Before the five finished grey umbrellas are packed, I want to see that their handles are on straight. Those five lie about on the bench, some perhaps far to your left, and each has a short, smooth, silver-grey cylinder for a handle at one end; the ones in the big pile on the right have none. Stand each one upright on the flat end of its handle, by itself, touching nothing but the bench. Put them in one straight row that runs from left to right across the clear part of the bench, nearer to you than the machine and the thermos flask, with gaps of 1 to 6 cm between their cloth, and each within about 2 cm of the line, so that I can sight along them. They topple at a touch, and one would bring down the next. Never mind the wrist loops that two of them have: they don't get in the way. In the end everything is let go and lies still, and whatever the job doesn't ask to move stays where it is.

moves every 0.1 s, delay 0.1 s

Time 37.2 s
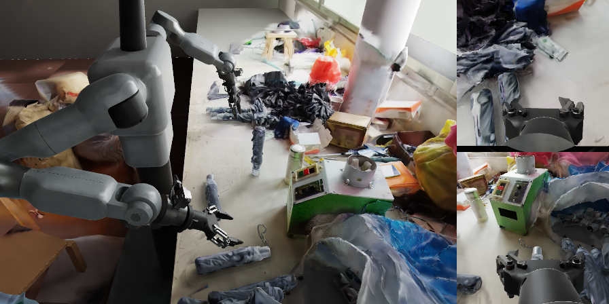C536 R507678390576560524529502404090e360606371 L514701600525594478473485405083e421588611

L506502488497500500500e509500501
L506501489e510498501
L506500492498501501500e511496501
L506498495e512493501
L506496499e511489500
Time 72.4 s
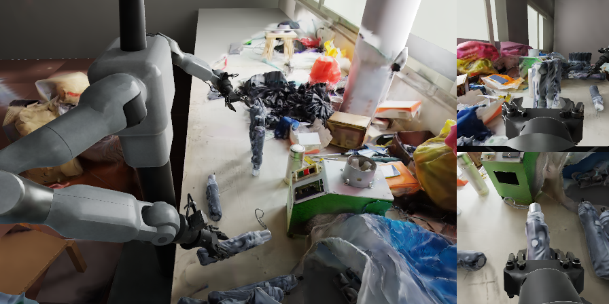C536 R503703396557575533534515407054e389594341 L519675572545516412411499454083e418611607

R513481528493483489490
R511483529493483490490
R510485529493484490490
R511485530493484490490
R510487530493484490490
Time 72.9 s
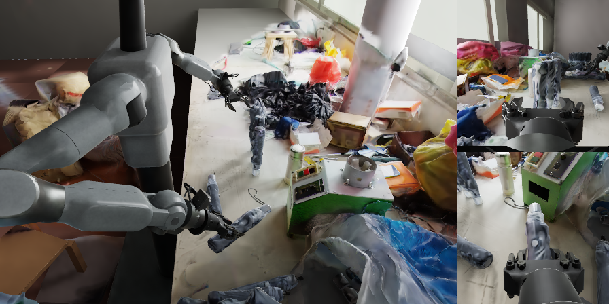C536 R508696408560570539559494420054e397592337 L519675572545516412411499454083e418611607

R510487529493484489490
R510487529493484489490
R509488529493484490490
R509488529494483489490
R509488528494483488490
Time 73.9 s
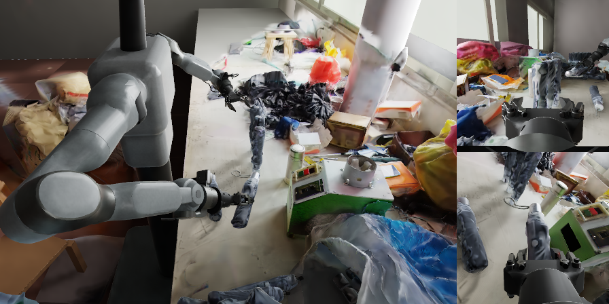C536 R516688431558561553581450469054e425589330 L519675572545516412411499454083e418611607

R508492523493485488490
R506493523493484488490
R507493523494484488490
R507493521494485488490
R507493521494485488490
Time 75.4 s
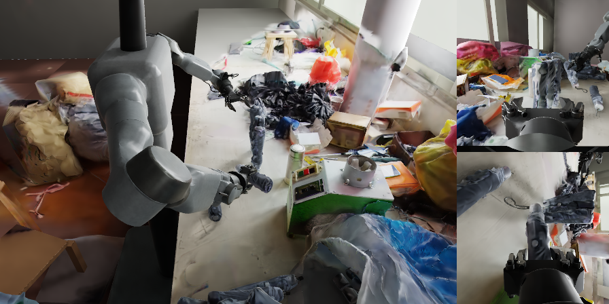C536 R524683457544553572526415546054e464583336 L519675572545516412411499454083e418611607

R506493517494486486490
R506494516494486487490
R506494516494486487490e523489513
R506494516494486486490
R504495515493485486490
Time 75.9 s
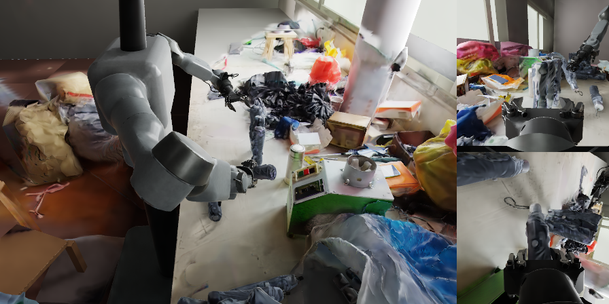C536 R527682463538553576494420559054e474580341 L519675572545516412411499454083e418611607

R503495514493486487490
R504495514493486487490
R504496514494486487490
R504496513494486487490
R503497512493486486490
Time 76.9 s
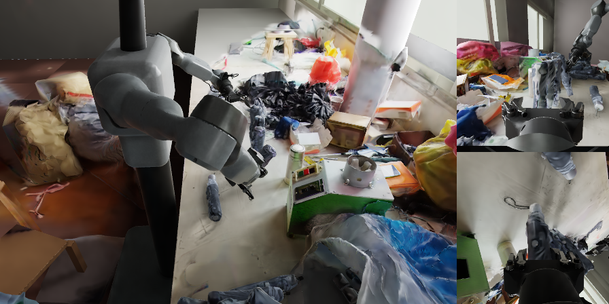C536 R530682473527559576433455559054e490570354 L519675572545516412411499454083e418611607

R502497512494486486490
R503498511494487486490
R502498510494488487490
R502498510494488487490
R501498508496492491490
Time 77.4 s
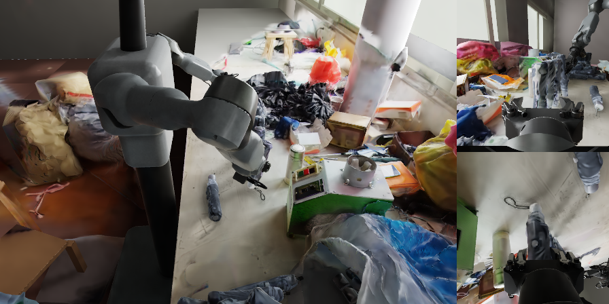C536 R531682477524563574413480546054e495565361 L519675572545516412411499454083e418611607

R501498508497492492490
R501498508497490490490
R502498507497492490490
R501498506498494493490
R499497505499496497490
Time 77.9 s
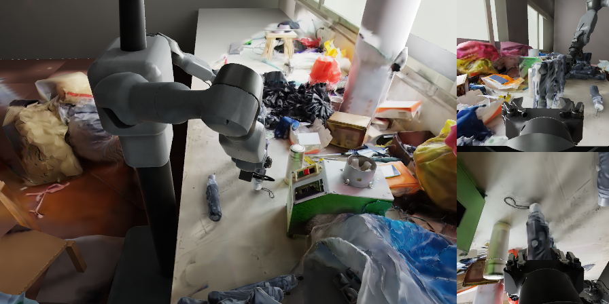C536 R532682479524564573406497534054e499562366 L519675572545516412411499454083e418611607

R499497504
R501497503
R500498502
R500498502
R500498503
R500498502
R500498502
R500498502
R500498501
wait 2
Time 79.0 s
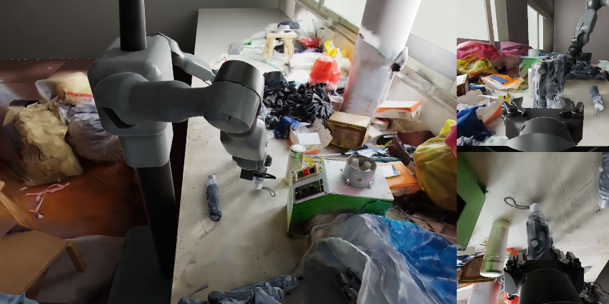C536 R532682480523565573405499531054e499561368 L519675572545516412411499454083e418611607

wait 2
R499503501
R499506501
R500507500
R501507499
R501508499
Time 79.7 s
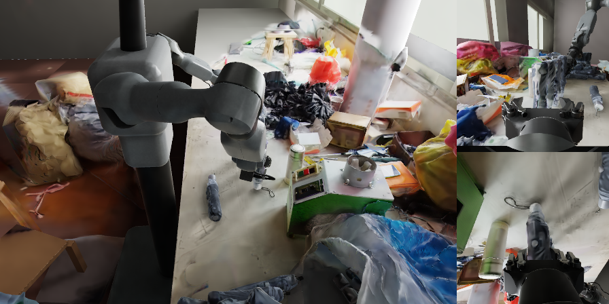C536 R531683481523564573405498531054e500562368 L519675572545516412411499454083e418611607

R501508499
R501508499
R501508499
R500509499
R500500500500500500490
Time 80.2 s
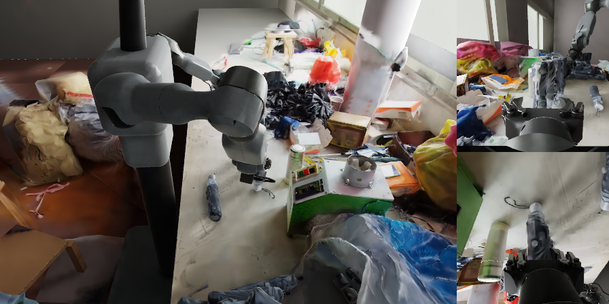C536 R532685481523563574405499531054e501564369 L519675572545516412411499454083e418611607

R500500500
hold
R500502499
R500502499
R499502499500500500532
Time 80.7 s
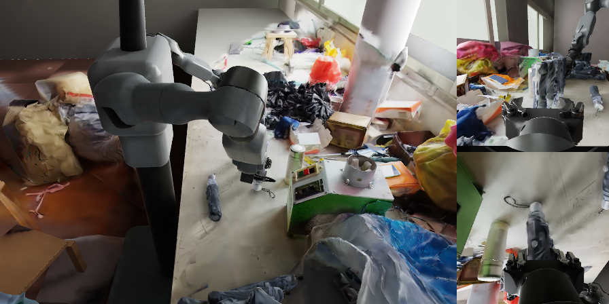C536 R532685482523563574405499531053e501564369 L519675572545516412411499454083e418611607

R499502499500500500532
R500502499500500500527
R500501499500500500510
hold
hold
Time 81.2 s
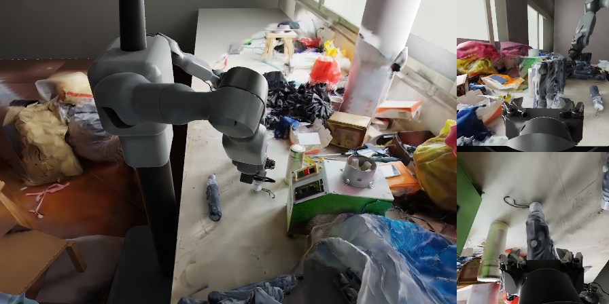C536 R532685482523563574405499531084e501565369 L519675572545516412411499454083e418611607

hold
hold
R498497492
R495493484
R492488475
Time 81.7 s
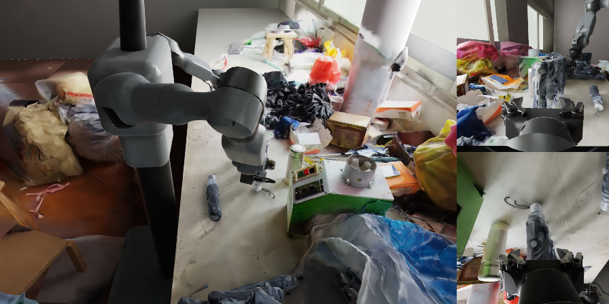C536 R531685480523563574405499531084e500564367 L519675572545516412411499454083e418611607

R491484471
R491482468
R491482467
R493484471
R485492476499499500500
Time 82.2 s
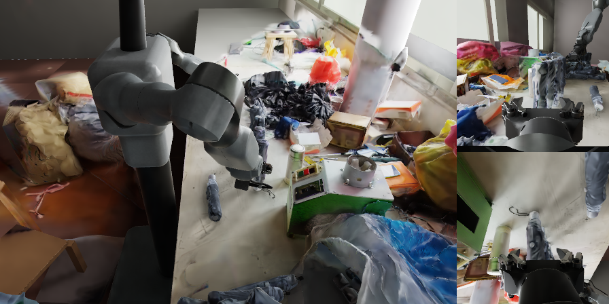C536 R526678466523563574405499530084e487558356 L519675572545516412411499454083e418611607

R476498478498497500500
R472502480498496501500
R471508488497495502500
R469514495496494502500
R466517498496493501500
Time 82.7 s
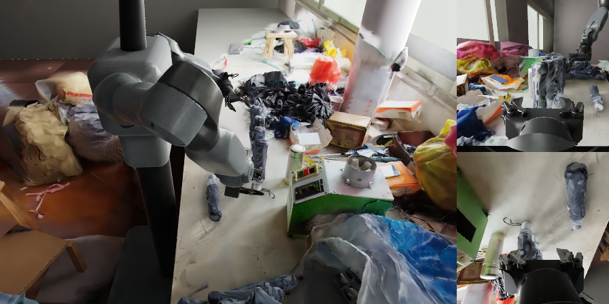C536 R514679457517567573403499524084e478555350 L519675572545516412411499454083e418611607

R465520499496492501500
R465521501496492502500
R465521502495491502500
R477513502497494502500
R481511503497494501500e509505506
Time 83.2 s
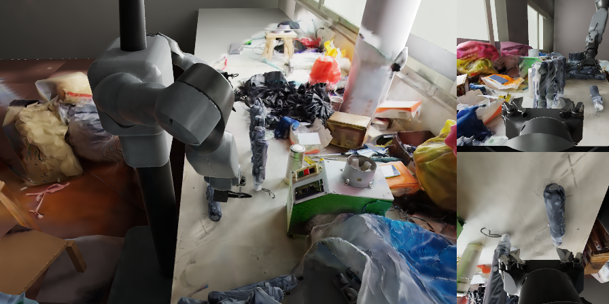C536 R499689457507572569401499511084e483557353 L519675572545516412411499454083e418611607

R481512503497492500500e511506507
R479512504497492500500
R483510503497494500500
R485508502498495500500
R490504502499496500500
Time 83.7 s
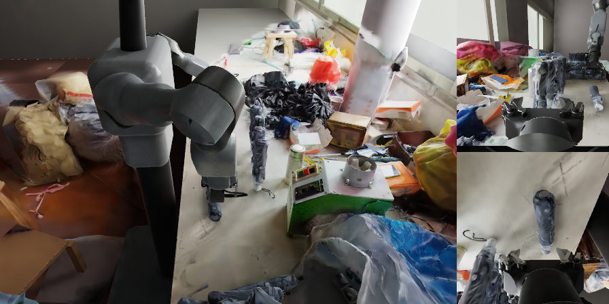C536 R491694457499575566400499500084e488559356 L519675572545516412411499454083e418611607

R492504502498497500500
R492504502498496500500
R491503502499496500500
R492503501499496500500
R493504501498496500500
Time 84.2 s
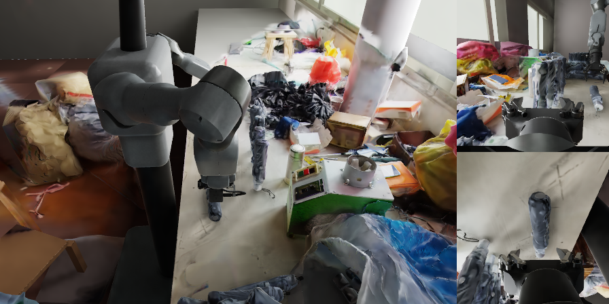C536 R487696458496577564400499495084e491560359 L519675572545516412411499454083e418611607

R493504502498496500500
R495502502
R498501501
hold
hold
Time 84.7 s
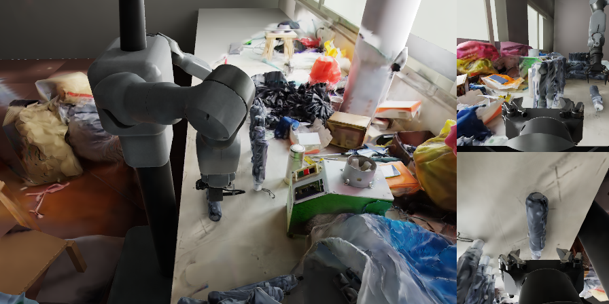C536 R485698458493578562400499491084e494561361 L519675572545516412411499454083e418611607

hold
R500508502
R501517504
R500525503
R499526502
R498523501
R499515501500500500500
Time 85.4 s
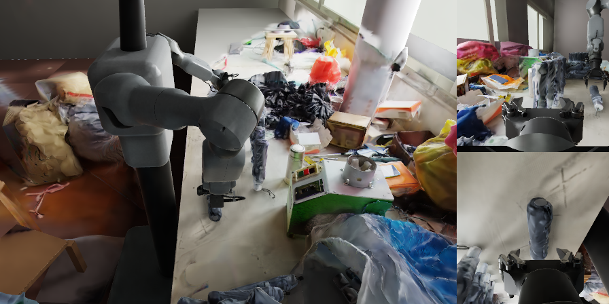C536 R486707459494578562400499491084e498568364 L519675572545516412411499454083e418611607

R499512501
R499511501
R500510501
R500508501
R500507500
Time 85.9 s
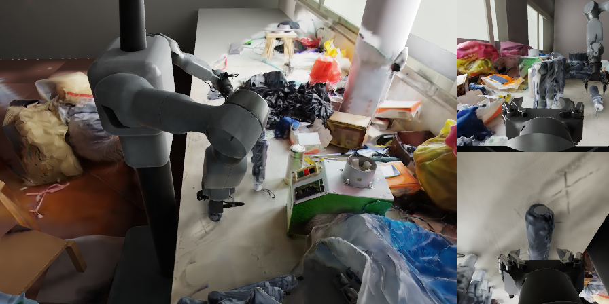C536 R485713460494578562400499491084e501573366 L519675572545516412411499454083e418611607

R500504500
R500504501500500500488
R501506501500500499488
R501506500500500500492
R500503500500500500460
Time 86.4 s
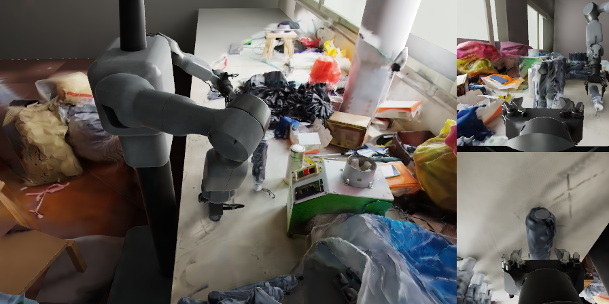C536 R485715460494578562400500491074e502576367 L519675572545516412411499454083e418611607

R500501501500500500460
R500500501500500500460
R500500501500500500460
R500500500500500500460
R500500500500500500460
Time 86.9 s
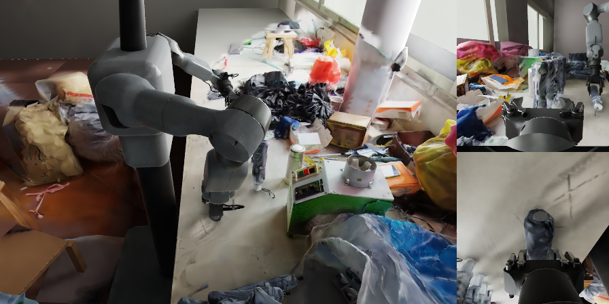C536 R485716460494578562400500491050e502576367 L519675572545516412411499454083e418611607

R500500500500500500460
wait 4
R500489500
R500479500
R500472499501506504490
R500471497501512507490
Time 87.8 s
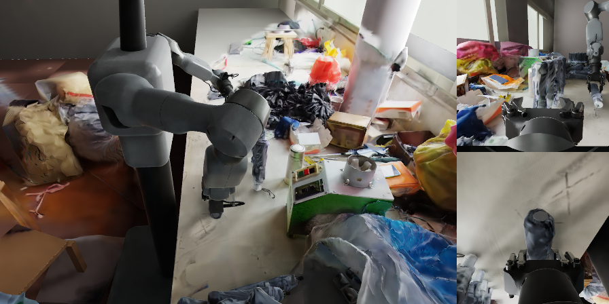C536 R485711459494578562400499492050e500572365 L519675572545516412411499454083e418611607

R501477494501515509490
R500481495501516510490
R501487493500517511490
R500488495501516511490
R501490494501516511490
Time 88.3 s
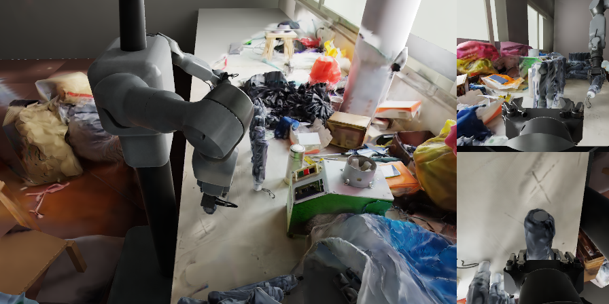C536 R486703456497578563403481518050e491567356 L519675572545516412411499454083e418611607

R501490494502516511490
R501491495502516511490
R501492495501517511490
R501492495501516512490
R502491495502516512490
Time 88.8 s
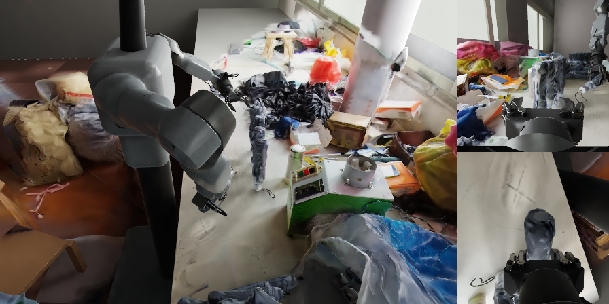C536 R486699453500577564419462544050e482566349 L519675572545516412411499454083e418611607

R504492495502516511490
R504492495502516511490
R503491497503516511490
R505491497503516511490e475506484
R505492497503516512490e475508484
